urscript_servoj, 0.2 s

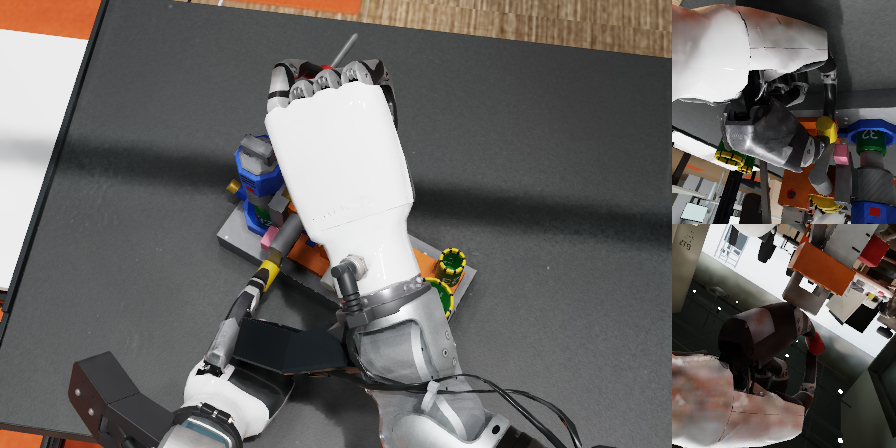R joints -46 -25 59 2 -90 41 2, 426 25 257, 92 10 -38, 25 58 77, 13, tips 10 89 181, 0 118 180, -11 82 116, -28 85 117, -46 87 119. L joints -1 5 -23 -4 -85 -11 43, 340 69 64, 99 -17 4, -6 -12 99, 14, tips 6 -86 182, -4 -119 178, -16 -84 118, -33 -83 117, -51 -87 118. Camera 93 -33 765, 40 6 -91, 14 -99 0
servoj([-0.8072, -0.4358, 1.0360, 0.0299, -1.5656, 0.7230, 0.0316]) # right
rq_move(219) # right
set_thumb([0.010, 0.089, 0.181]) # right
set_index([0.000, 0.118, 0.180]) # right
set_middle([-0.011, 0.082, 0.116]) # right
set_ring([-0.028, 0.085, 0.117]) # right
set_little([-0.046, 0.087, 0.119]) # right
servoj([-0.0181, 0.0957, -0.4052, -0.0719, -1.4876, -0.1916, 0.7549]) # left
rq_move(217) # left
set_thumb([0.006, -0.086, 0.182]) # left
set_index([-0.004, -0.119, 0.178]) # left
set_middle([-0.016, -0.084, 0.118]) # left
set_ring([-0.033, -0.083, 0.117]) # left
set_little([-0.051, -0.087, 0.118]) # left

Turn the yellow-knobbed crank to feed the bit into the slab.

servoj([-0.7930, -0.4342, 1.0465, 0.0414, -1.5575, 0.7151, 0.0463]) # right
rq_move(255) # right
servoj([-0.0189, 0.0957, -0.4052, -0.0721, -1.4864, -0.1916, 0.7577]) # left
rq_move(255) # left
set_thumb([0.006, -0.085, 0.182]) # left
